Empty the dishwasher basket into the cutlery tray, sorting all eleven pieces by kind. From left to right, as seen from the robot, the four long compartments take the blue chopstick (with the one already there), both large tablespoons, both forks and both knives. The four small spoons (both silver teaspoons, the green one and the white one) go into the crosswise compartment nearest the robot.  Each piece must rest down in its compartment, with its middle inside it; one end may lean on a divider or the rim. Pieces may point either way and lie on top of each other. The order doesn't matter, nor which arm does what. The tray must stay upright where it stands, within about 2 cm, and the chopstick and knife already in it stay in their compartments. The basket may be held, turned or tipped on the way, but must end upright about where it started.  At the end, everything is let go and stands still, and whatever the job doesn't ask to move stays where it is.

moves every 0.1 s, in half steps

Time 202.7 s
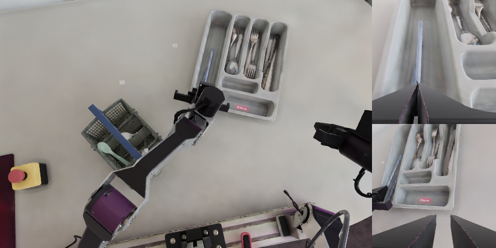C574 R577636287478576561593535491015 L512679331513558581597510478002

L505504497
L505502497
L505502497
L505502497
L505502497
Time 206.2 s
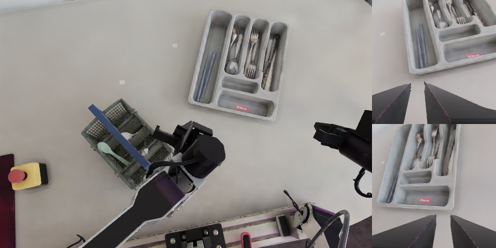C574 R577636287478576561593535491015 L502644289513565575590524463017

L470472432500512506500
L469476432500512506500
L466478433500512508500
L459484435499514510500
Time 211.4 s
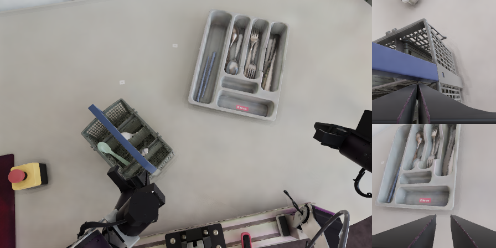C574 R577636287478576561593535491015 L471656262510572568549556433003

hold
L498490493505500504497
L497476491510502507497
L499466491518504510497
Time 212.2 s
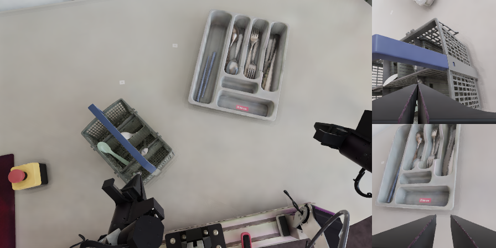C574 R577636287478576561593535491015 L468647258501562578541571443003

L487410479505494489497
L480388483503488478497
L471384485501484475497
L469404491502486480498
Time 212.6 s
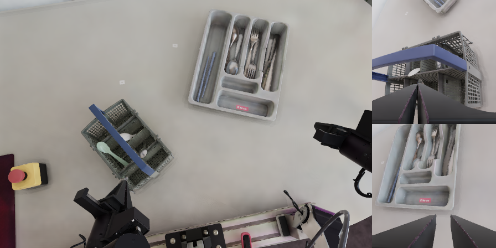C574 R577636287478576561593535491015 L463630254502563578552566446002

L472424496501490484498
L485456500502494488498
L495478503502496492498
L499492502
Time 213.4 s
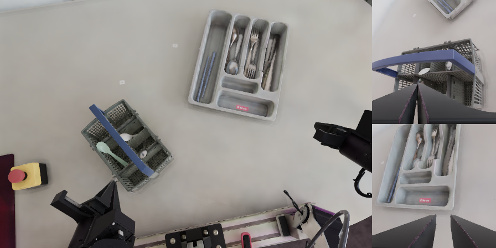C574 R577636287478576561593535491015 L460623254502563578558563448002

hold
hold
L512498502495498496498
L525496501488498492498
L546500506477496487498
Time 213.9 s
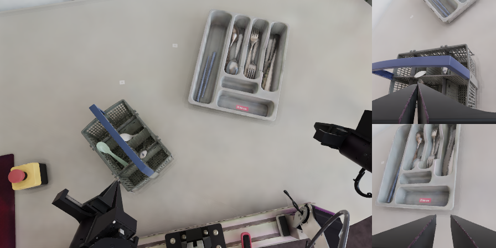C574 R577636287478576561593535491015 L463622253505566575562556445002

L559506512469492484498
L563514526469488486498
L565522534471486487498
L562528542472482489498
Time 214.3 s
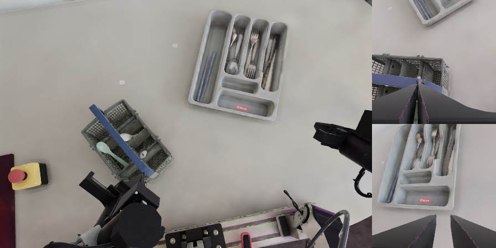C574 R577636287478576561593535491015 L475624257510579561573536442002

L559532545474482490498
L556534551478482491498
L551534553480480492498
L549534557482480490498
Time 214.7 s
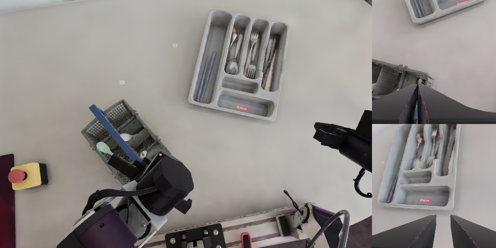C574 R577636287478576561593535491015 L485629265510586550582521448002

L549536559484480491498
L546538560484480491498
L546538560484480491498
L544538562486478491498
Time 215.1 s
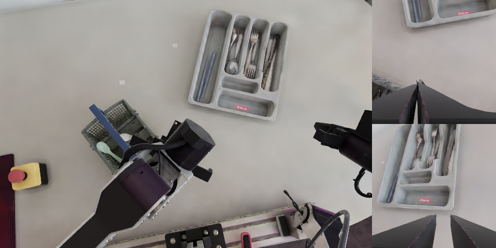C574 R577636287478576561593535491015 L494635276510590543590510458002

L544538560486480490498
L544540560486480490498
L544540560486480490498
L544542560487482488498
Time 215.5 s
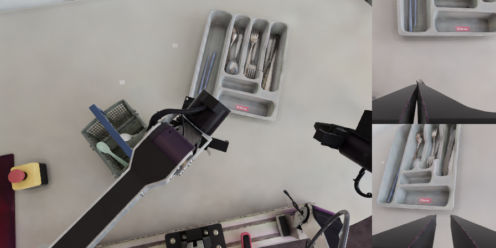C574 R577636287478576561593535491015 L503640286513592537596498471002

L545542558487482488498
L543542557488480486498
L543542557488480486498
L541546557490482486498
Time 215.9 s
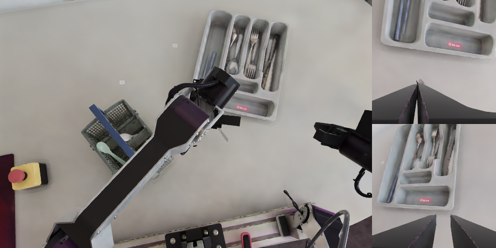C574 R577636287478576561593535491015 L512646296519593533598485485002

L541546557490482484498
L541548557491482483498
L541548558491482483498
L539552556491482483498
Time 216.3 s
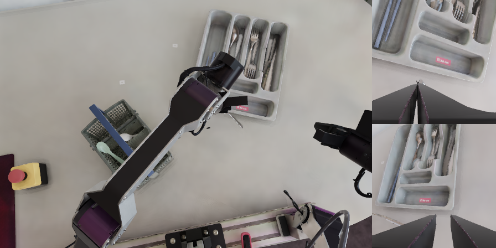C574 R577636287478576561593535491015 L520653306527592530596472498002

L539554556491482481498
L539560552492484479498
L535562548492484479498
L530570538491484483498
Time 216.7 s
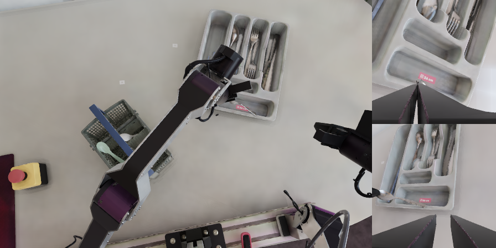C574 R577636287478576561593535491015 L528661315537588529590458511002

L527570529490486484498
L518554516493492489498
L513548506494494492498
L510542501494496494498
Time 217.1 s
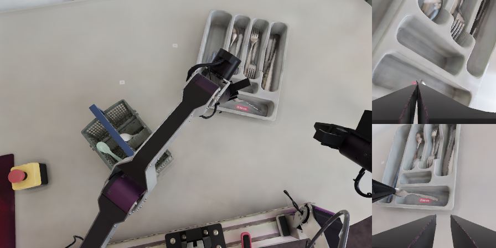C574 R577636287478576561593535491015 L532670318543586528585451518002

L507538498494496494498
L504538499493496496498
L502534499495498496498
L502528499
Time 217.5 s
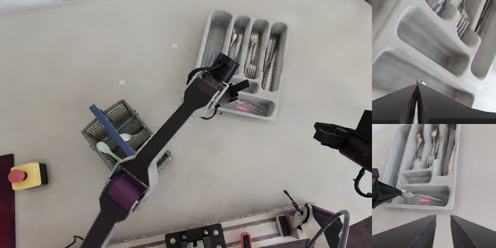C574 R577636287478576561593535491015 L533674318545585527583449521002

L501526498496498499498
L501524496494498498498
L503524497
L501524496496498499498
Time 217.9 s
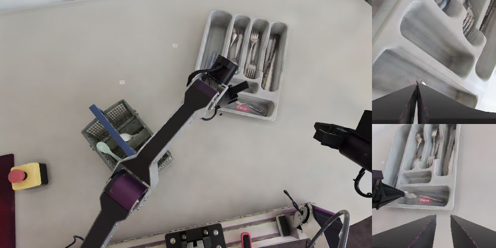C574 R577636287478576561593535491015 L534677318546585526582448523002

L501520496
L501514498
L501510498
L501512498
L501510498
L501510498
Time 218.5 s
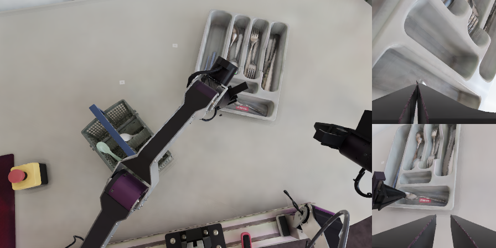C574 R577636287478576561593535491015 L534678318546585526582448524002

L499510498
L499506498
hold
hold
L500502500500500500515
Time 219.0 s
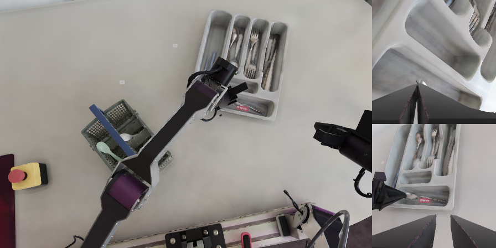C574 R577636287478576561593535491015 L534679318546585525582448524003

L500502500500500500515
L500500500500500500511
hold
hold
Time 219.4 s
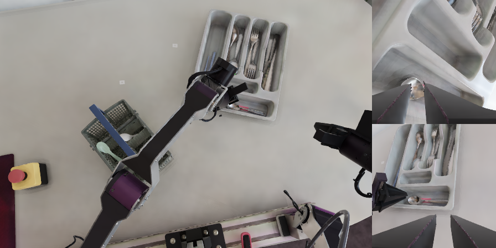C574 R577636287478576561593535491015 L534679317546585525582448524015

hold
hold
L500482500
L498466499
L488450498
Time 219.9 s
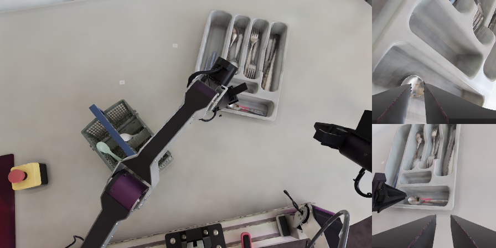C574 R577636287478576561593535491015 L533678317545586524583449524016

L482434503504504501500
L465430506505506504500
L453436509505508506500
L441442507505510506500
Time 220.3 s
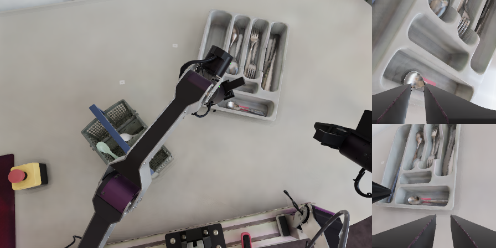C574 R577636287478576561593535491015 L527667317544587523586452519016

L438444506506510506500
L432446502506510508500
L430454497505512510500
L430456495505512510500
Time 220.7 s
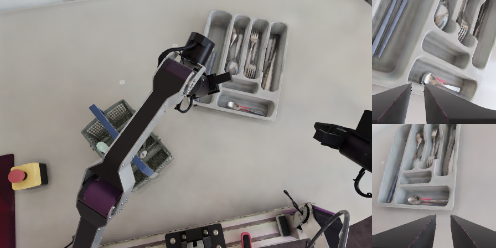C574 R577636287478576561593535491015 L515658317541588523590456508016

L430458495506512508500
L431456493506512508500
L430456491506512508500
L430458489506512506500
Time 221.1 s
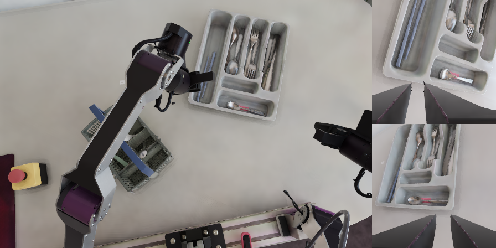C574 R577636287478576561593535491015 L502651316538590524592462497016

L428458488506510506500
L427462486505510506500
L426462488505510506500
L426466488505508504500
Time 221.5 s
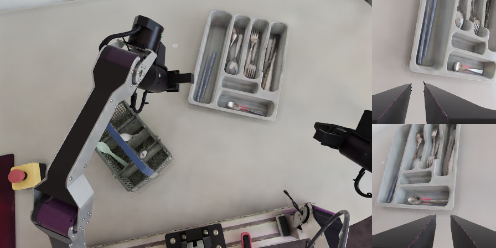C574 R577636287478576561593535491015 L489645314536590524593466488016

L426468488505508504500
L424470487505506504500
L426472490506504502500
L424476489
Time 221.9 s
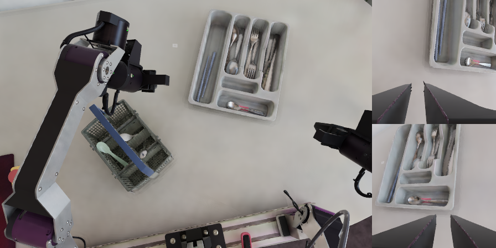C574 R577636287478576561593535491015 L475640313535590526593469482016

L422478489502502501500
L422482489504500501500
L421482491
L422486487504500499500
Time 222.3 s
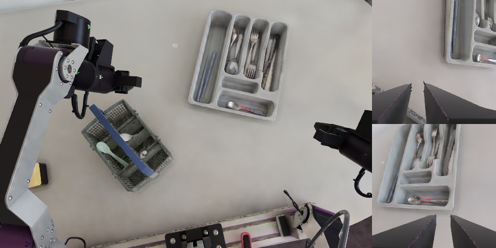C574 R577636287478576561593535491015 L461638311535590527593470480016

L422488487
L422492482
L424492481502498501500
L424498477503500503500
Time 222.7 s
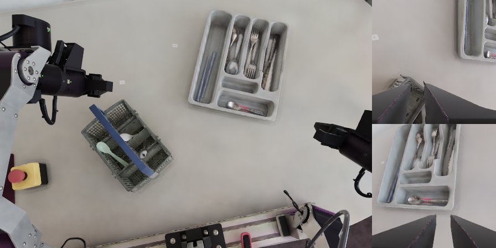C574 R577636287478576561593535491015 L447637309535589529593471478016

L425500473501502504500
L431508466498506508500
L435516461496510511500
L452528452493518517500
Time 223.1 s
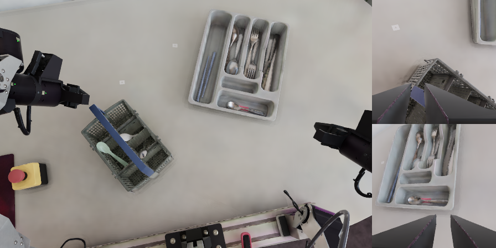C574 R577636287478576561593535491015 L434639303531592526593477471016

L462536447488524519500
L486540443486530519500
L502542444486532519500
L516542440486532517500
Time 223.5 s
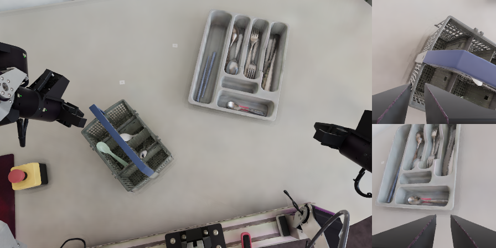C574 R577636287478576561593535491015 L430647293521597513588487455016

L527538446488530511500
L522524461493520508500
L516520469496516507500
L515518473498514506500
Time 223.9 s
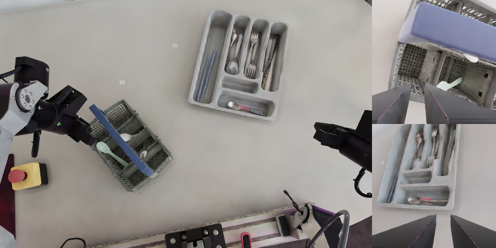C574 R577636287478576561593535491015 L434653286517598505582489444016

L516518474497512503500
L513514477497512503500
L510510482499510504500
L509506486499508502500
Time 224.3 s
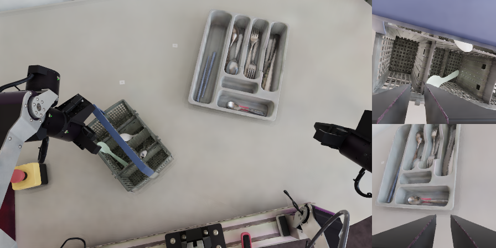C574 R577636287478576561593535491015 L436655282516599502578489439016

L508506488499506502500
L508506488499506502500
L508508488499506502500
L506506487501506502500
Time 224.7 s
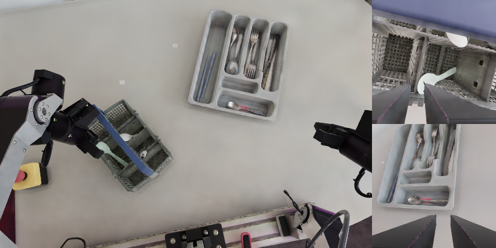C574 R577636287478576561593535491015 L437657280515599501577489437016

L504502493
L503498497
hold
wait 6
L498508499
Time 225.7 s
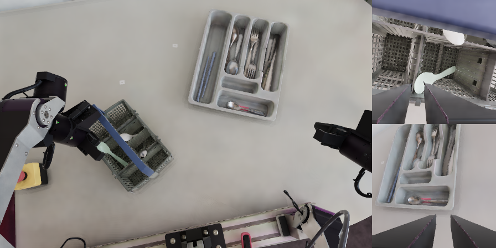C574 R577636287478576561593535491015 L438657279514599502576490435016

L498516499
L499518498
L499518498
L504510495
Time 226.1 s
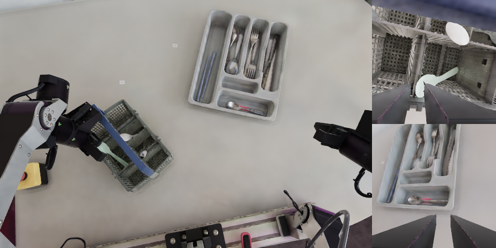C574 R577636287478576561593535491015 L438660279514599502575490435016

L509504490
L512500489
L509498490
L509498490
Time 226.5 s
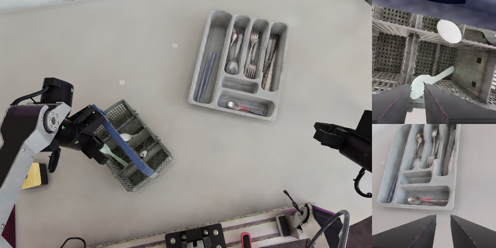C574 R577636287478576561593535491015 L440660277514599501575490435016

L511498491
L508500494
L505500497
hold
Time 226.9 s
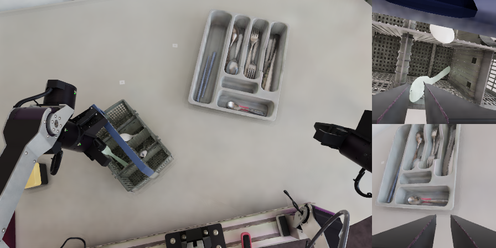C574 R577636287478576561593535491015 L441660276514599501575490435016

hold
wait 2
L501500498500500500484
L500500500500500500484
L500500500500500500494
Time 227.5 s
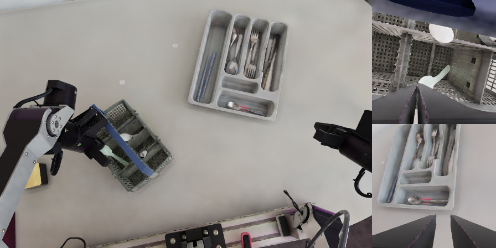C574 R577636287478576561593535491015 L441660276514599501575490435002

hold
hold
hold
L495482503497500497498
L491462508496500493498
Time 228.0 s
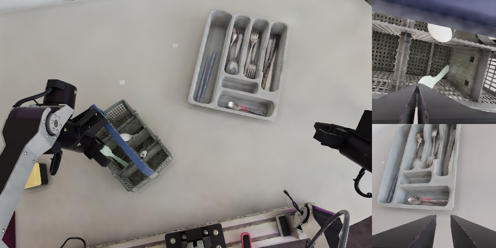C574 R577636287478576561593535491015 L441658276515599500575489435002

L486442512497500489498
L481434515498500487498
L475422513506500487498
L472414510514500490498
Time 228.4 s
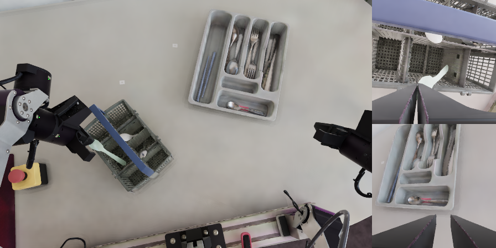C574 R577636287478576561593535491015 L438645278523597500572483433002

L465406500520500489498
L462400493526502489498
L464418487523500492498
L471438485519498493498
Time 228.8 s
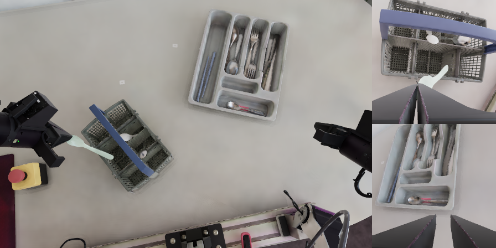C574 R577636287478576561593535491015 L432630277530595513570488430002

L484468491509498497498
L491486495
L499496498
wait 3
L500476494507496498498
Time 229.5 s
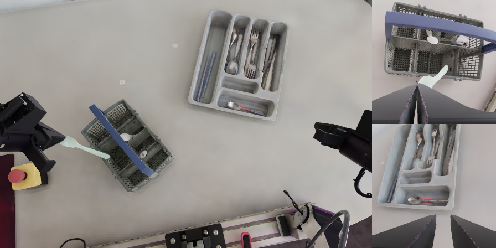C574 R577636287478576561593535491015 L431627276530594516571489430002

L499456489514492496498
L504424480525486495498
L510404474531482495498
L524400476531482493498
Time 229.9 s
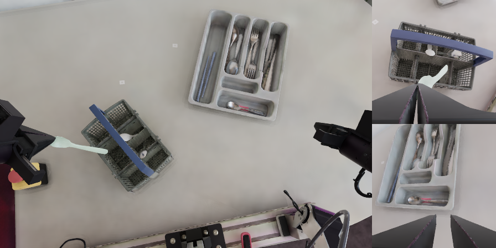C574 R577636287478576561593535491015 L433613273532589533577496436002

L536408484528484490498
L551444505517490486498
L563474521509494484498
L565504533502498486498
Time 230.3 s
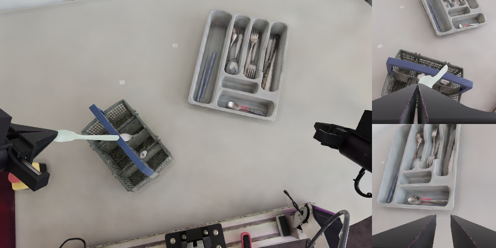C574 R577636287478576561593535491015 L442603274536582545583494444002

L565520534496502486498
L563532534491504487498
L560538535491504489498
L560544535488504490498
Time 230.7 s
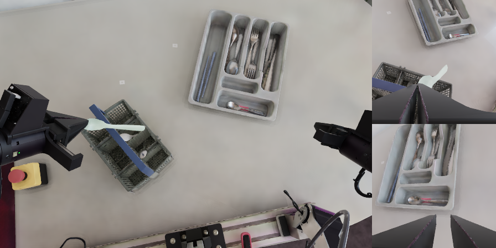C574 R577636287478576561593535491015 L453607280543580542582486444002

L561544533488504490498
L561546533488504490498
L560548531488504492498
L560548531490504493498
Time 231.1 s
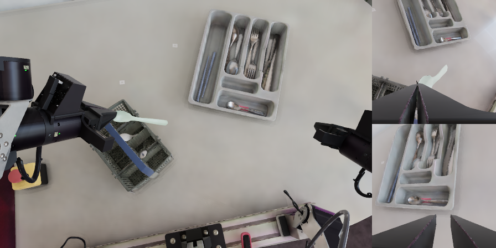C574 R577636287478576561593535491015 L464614286548579537580477444002

L559550533490504493498
L560550531490504493498
L559550533490504493498
L558550530490504491498
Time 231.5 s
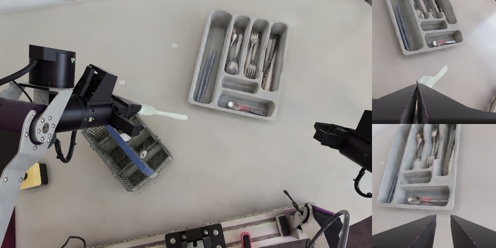C574 R577636287478576561593535491015 L475621292554578533578470445002

L557552532490502491498
L555554532490502493498
L558554530490502493498
L558554530492502493498
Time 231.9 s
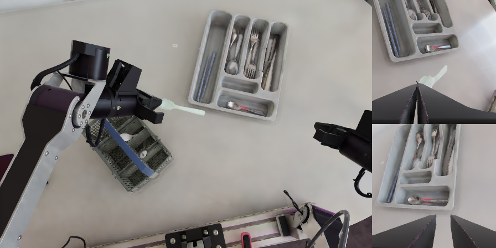C574 R577636287478576561593535491015 L485629298558576529576463446002

L558552530494504492498
L558554530492504491498
L556554530492502491498
L558556530494502492498
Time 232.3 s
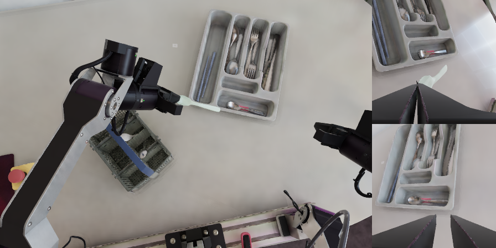C574 R577636287478576561593535491015 L495638304563573526573456447002

L558552530496502493498
L558552528494502492498
L556554528494502492498
L556556528496504493498
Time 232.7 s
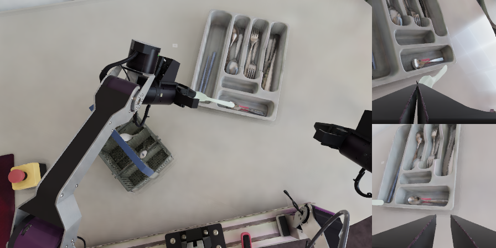C574 R577636287478576561593535491015 L505646310567570524570451448002

L556558528497504491498
L554558527497504491498
L553560525497504491498
L554562523499504491498
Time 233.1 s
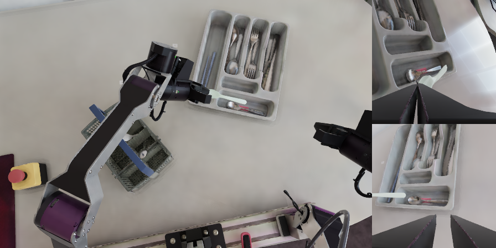C574 R577636287478576561593535491015 L515655315572565522565446447002

L554564521499504491498
L554566514499506491498
L547562510498506493498
L534546506497504495498
